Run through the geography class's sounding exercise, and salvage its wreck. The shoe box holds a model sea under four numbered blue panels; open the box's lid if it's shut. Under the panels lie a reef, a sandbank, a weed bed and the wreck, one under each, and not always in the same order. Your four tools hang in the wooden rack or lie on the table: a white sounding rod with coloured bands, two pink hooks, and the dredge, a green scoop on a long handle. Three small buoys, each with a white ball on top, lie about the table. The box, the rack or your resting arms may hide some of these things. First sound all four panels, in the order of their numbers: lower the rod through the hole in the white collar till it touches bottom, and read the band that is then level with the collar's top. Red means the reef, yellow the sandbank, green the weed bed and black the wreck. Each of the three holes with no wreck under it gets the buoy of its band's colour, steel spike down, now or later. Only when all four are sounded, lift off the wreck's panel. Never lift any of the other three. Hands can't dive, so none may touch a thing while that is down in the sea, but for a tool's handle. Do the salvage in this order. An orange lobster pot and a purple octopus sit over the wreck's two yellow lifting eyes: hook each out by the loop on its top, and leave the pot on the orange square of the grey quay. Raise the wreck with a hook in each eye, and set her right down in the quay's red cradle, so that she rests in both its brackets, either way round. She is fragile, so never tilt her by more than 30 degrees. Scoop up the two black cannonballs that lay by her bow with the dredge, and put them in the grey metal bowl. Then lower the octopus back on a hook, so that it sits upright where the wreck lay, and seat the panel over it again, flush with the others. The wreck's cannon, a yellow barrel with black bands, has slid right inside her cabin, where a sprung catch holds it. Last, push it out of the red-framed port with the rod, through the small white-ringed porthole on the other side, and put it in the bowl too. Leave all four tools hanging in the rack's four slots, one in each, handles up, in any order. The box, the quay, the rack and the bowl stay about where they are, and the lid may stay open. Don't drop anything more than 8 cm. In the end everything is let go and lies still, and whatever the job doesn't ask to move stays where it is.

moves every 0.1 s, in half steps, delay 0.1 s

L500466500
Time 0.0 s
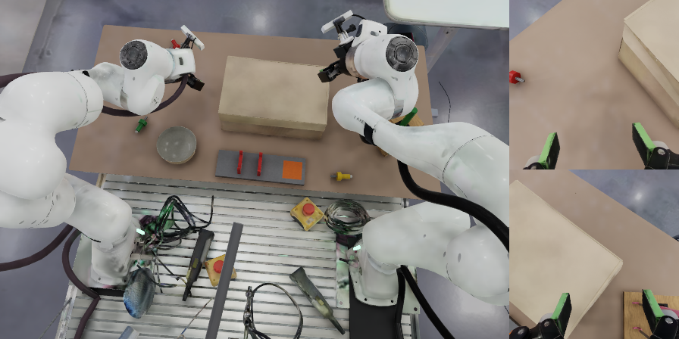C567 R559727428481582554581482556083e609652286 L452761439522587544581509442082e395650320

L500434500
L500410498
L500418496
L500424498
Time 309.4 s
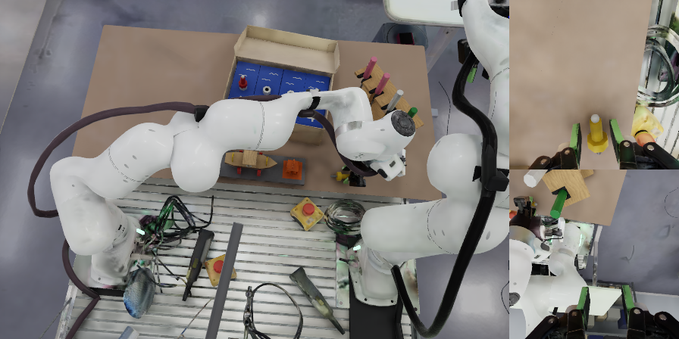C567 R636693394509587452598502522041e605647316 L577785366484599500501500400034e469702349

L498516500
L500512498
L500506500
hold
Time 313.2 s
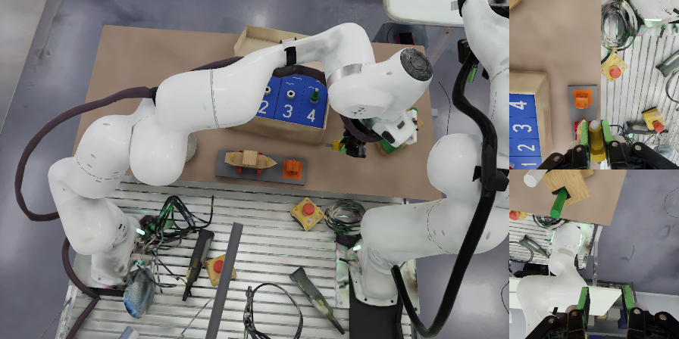C567 R636693394509587452598502522041e605647316 L561726362484599500501500400014e456678345

L506506500
L500494500
hold
hold
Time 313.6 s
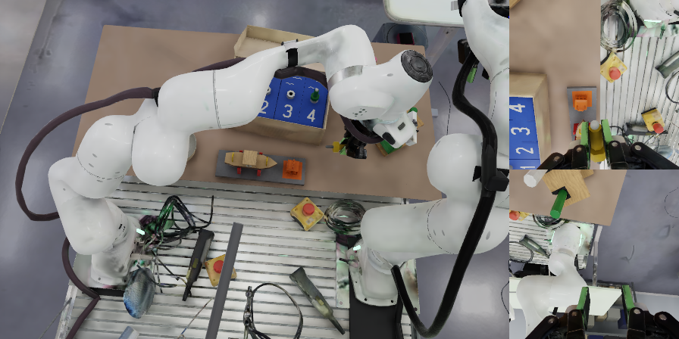C567 R636693394509587452598502522041e605647316 L562727362484599500501500400014e456679345

hold
hold
hold
L495478514497502490490
L487456527495506480490
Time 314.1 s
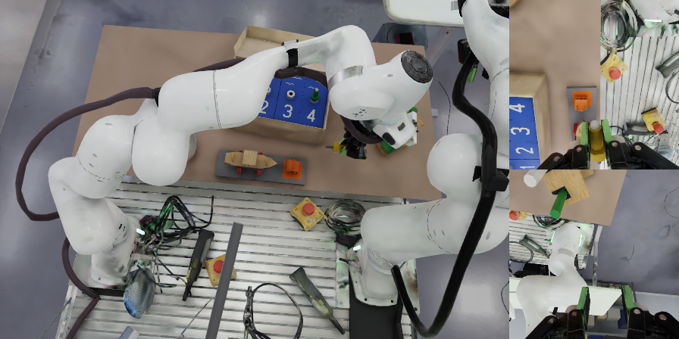C567 R636693394509587452598502522041e605647316 L562726363486599500500500400014e452676346

L474470541492510470490
L472506544490510468490
L478536543488510467490
L478530543488510467490
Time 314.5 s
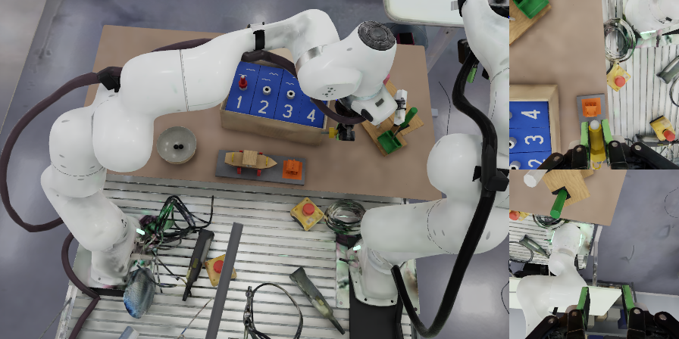C567 R636693394509587452598502522041e605647316 L558724372508599493493494400014e436664347

L476518541490510466490
L476522541490510468490
L478524543490510466490
L478522545490510466490
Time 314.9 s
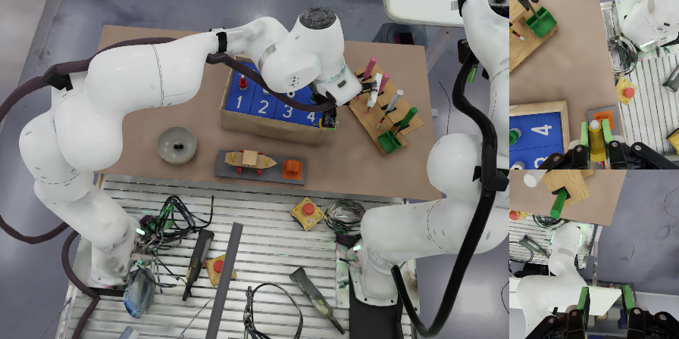C567 R636693394509587452598502522041e605647316 L554727382530594485483490402014e424657344

L476520543490508466490
L476518541488510467490
L478518543488510465490
L476518547490510466490
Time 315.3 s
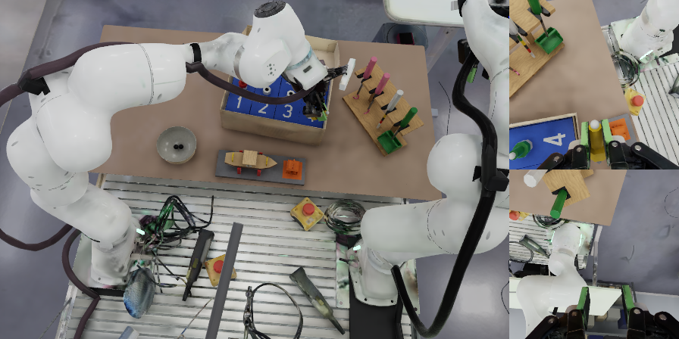C567 R636693394509587452598502522041e605647316 L550731391550583475473487405014e419656343

L478518547490510466490
L480516545490510466490
L478516545488510465490
L478516545490510466490
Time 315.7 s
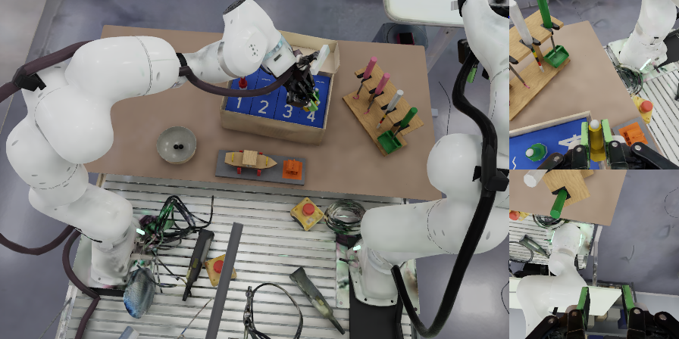C567 R636693394509587452598502522041e605647316 L545735400566567465463488408014e417657348

L478514547490510464490
L480516547490508466490
L479516549488510465490
L479514549490510466490
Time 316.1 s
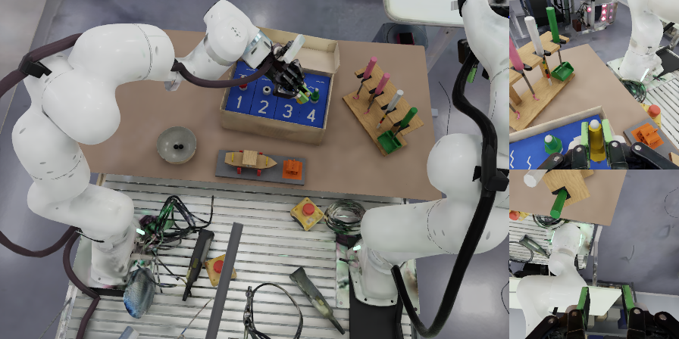C567 R636693394509587452598502522041e605647316 L541739409576547456454492412014e416661358

L480512547490508468490
L484510539493506474490
L489508529495506480490
L495504518497504488490
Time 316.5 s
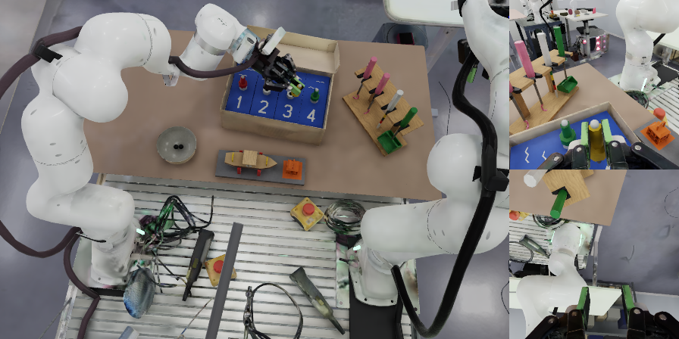C567 R636693394509587452598502522041e605647316 L537742417581529449448496415014e415667369

L495502516497502490490
L495502514497502490490
L491504518497502488490
L491506518497502490490
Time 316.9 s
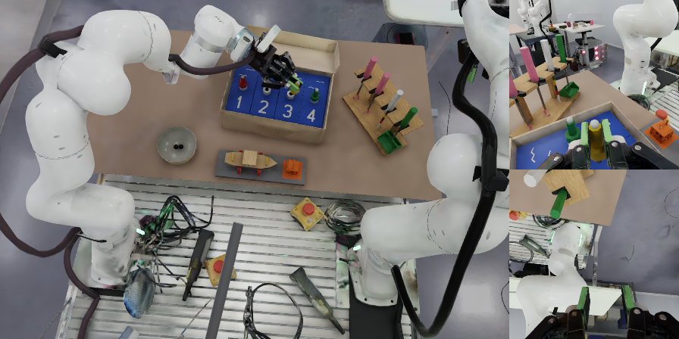C567 R636693394509587452598502522041e605647316 L536743420582522447446498416014e414670374

L493504516498502492490
L495502514498502492490
L493504516497502490490
L495504510498500494490
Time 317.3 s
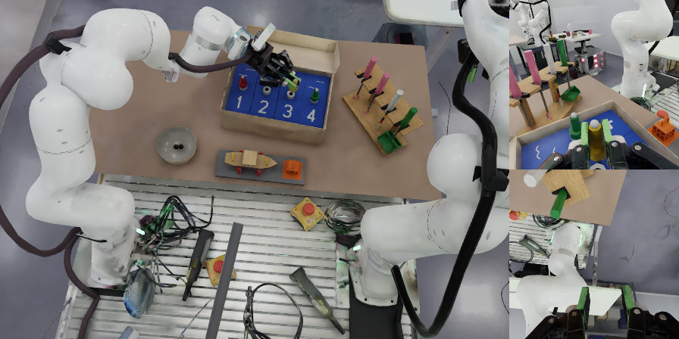C567 R636693394509587452598502522041e605647316 L535743422582517445444500417014e414673378

L498500506
hold
hold
hold
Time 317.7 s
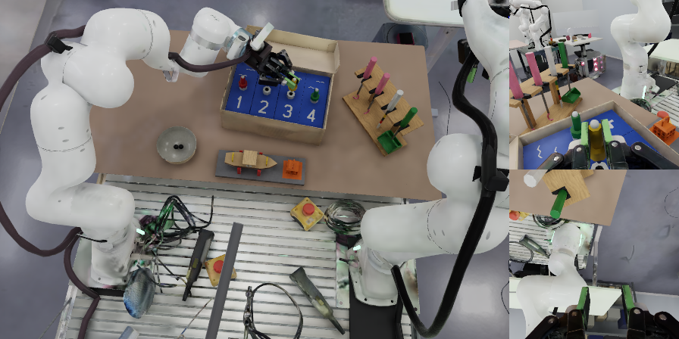C567 R636693394509587452598502522041e605647316 L535743423582516445444500417014e414674379

hold
hold
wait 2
L500506500500502498490
L498512500498502496490
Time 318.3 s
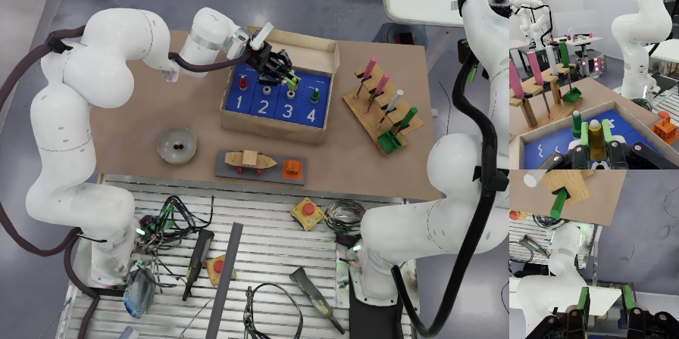C567 R636693394509587452598502522041e605647316 L535744423582516445444500417014e414675379

L498512502
L498510504
L498506502500502496490
L498506500
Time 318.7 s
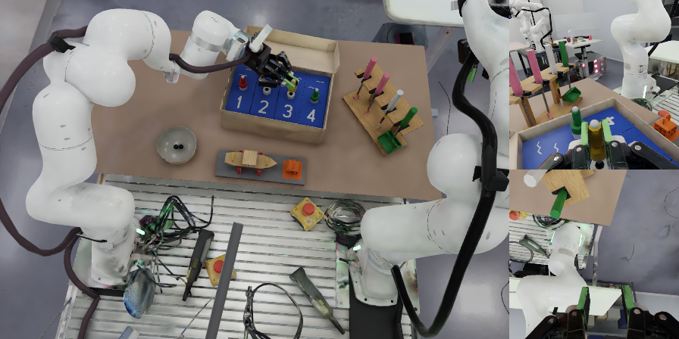C567 R636693394509587452598502522041e605647316 L534746423582514444444500417014e414676381

L498510502
L500510504
L500510500
L500514500
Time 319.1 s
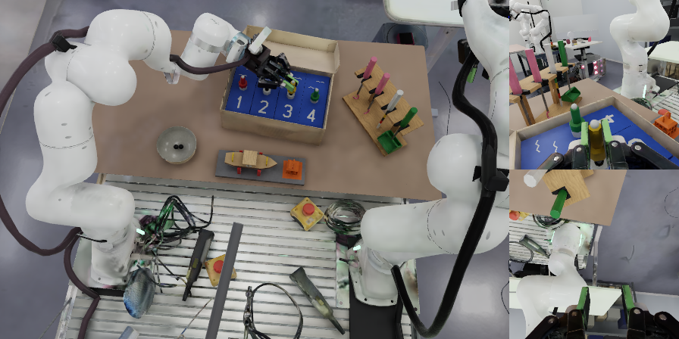C567 R636693394509587452598502522041e605647316 L534748423582512444444500417014e414678382

L500514502
L500512502
L500514502
L500514502
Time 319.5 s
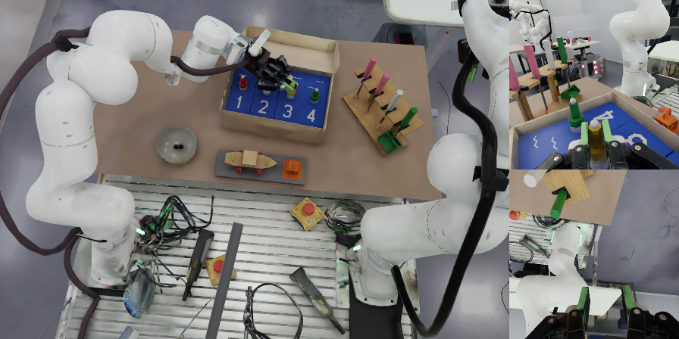C567 R636693394509587452598502522041e605647316 L534750423582512444444500417014e414679383

L500510500
L500508500
L500506502
L500506502
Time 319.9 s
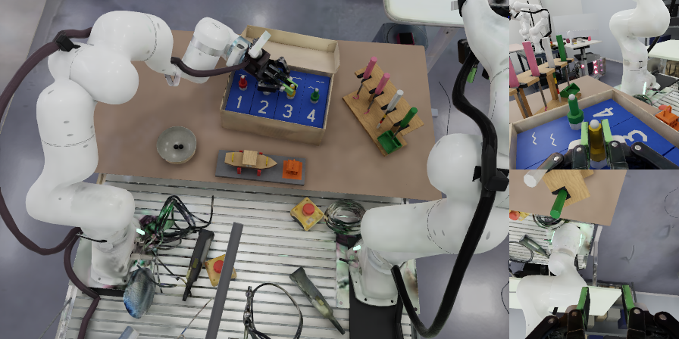C567 R636693394509587452598502522041e605647316 L534752423582512444444500417014e414679384

L500504502
hold
hold
hold
hold
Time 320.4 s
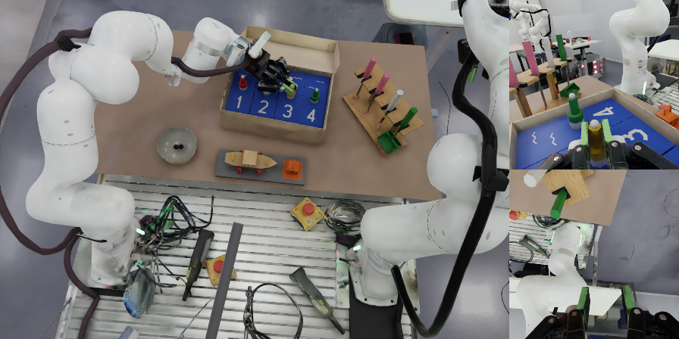C567 R636693394509587452598502522041e605647316 L534752423582512444443501418014e414680384

hold
hold
L500504500500498500520
L500504500500498500520
L500502500500500500519
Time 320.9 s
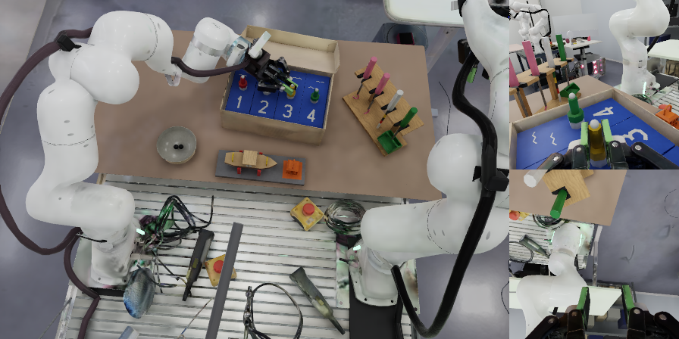C567 R636693394509587452598502522041e605647316 L534754423582513445444501417024e414680384

L500494498498500500510
L500494500
hold
hold
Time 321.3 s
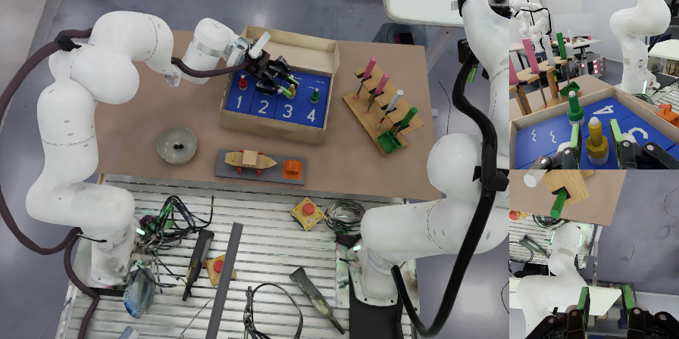C567 R636693394509587452598502522041e605647316 L534753423582513444444500417034e414680384

hold
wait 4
L483484511
L465468524
L457450526
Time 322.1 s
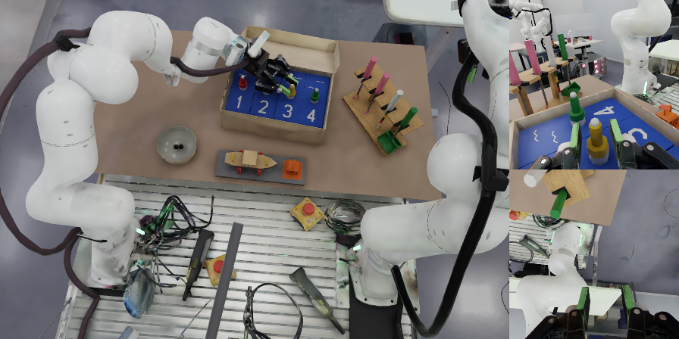C567 R636693394509587452598502522041e605647316 L531749426583512445445500417034e413678383

L465450520
L481448513
L483444511
L488464507
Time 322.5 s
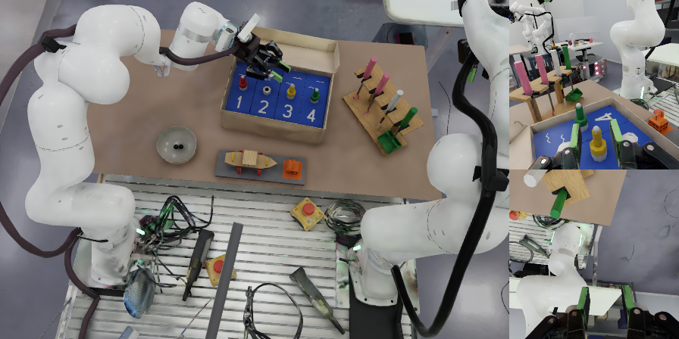C567 R636693394509587452598502522041e605647316 L525737429583512445444500417034e410675380

L496490500
L502506498
L500504500
hold
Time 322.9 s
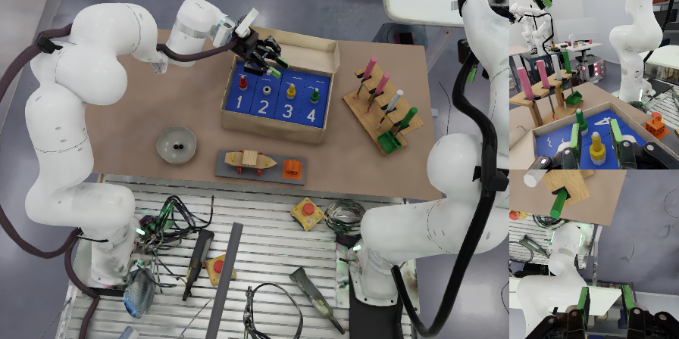C567 R636693394509587452598502522041e605647316 L525737429582512445444500417034e409674379

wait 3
R483520519500494500500e497500510
R437568559498482498500e489502529
R379628596498470494500e479504549
R343662598500464494500e473508559
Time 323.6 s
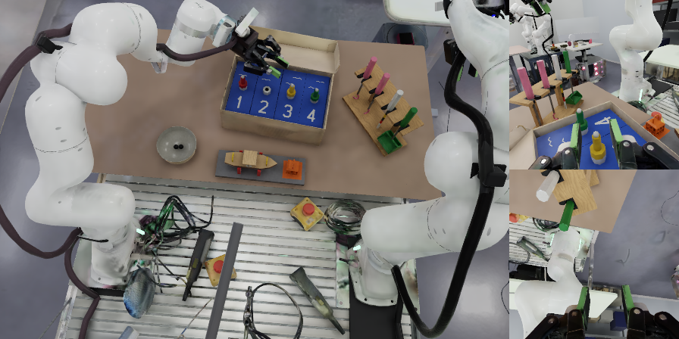C567 R619710407519586453593500538041e603648322 L525737429582512445444500417034e409674379

R351650568502468498500e472508546
R401596531502480502500e483504523
R462536510500494502500e494502508
hold
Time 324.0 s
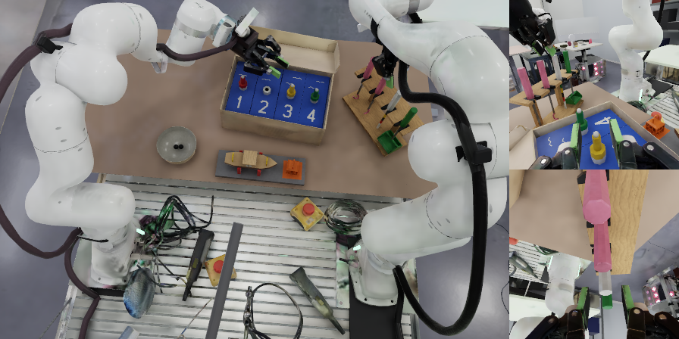C567 R602728414525586456587500549041e599649328 L525737429582512444444500417034e409674379

R504494498
hold
hold
hold
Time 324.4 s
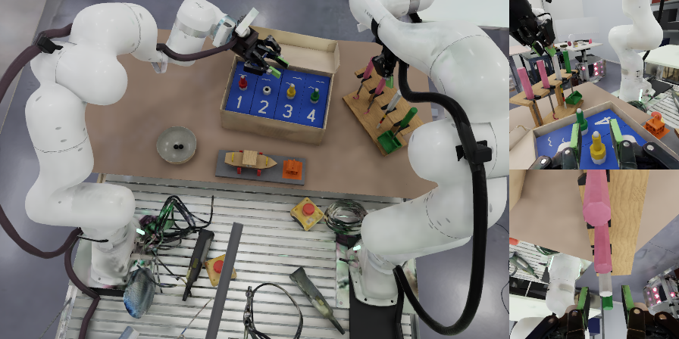C567 R602727414524586456587500549041e599649328 L525737429582512444444500417034e409674379

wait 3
R506516492
R511534483
R509528487
R507524490
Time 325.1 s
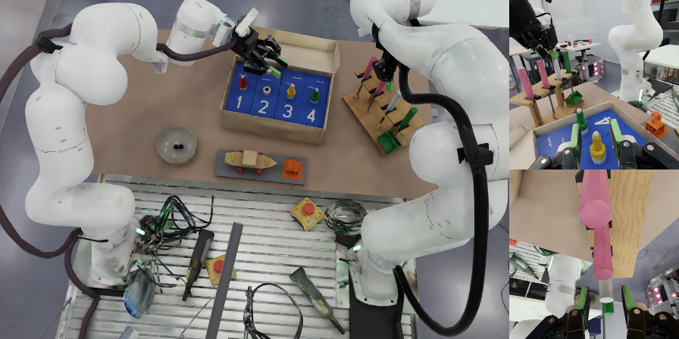C567 R604732411524586456587501548041e600649327 L525737429582512444444500417034e409674379

R508518492
R509528487
R508516494
R504510496
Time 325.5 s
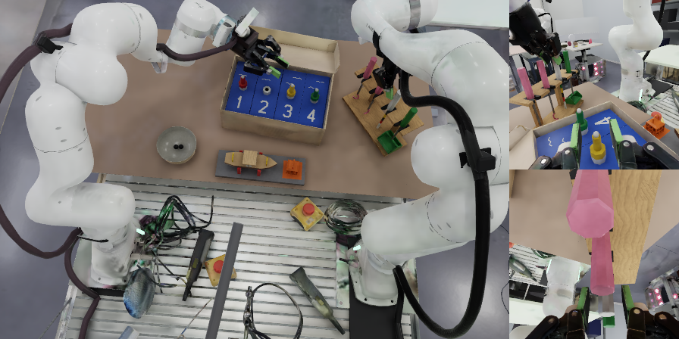C567 R605736409524586456587501548041e600648325 L525737429582512444444500417034e409674379

R504510496
R506516494
R506514494
R506512494
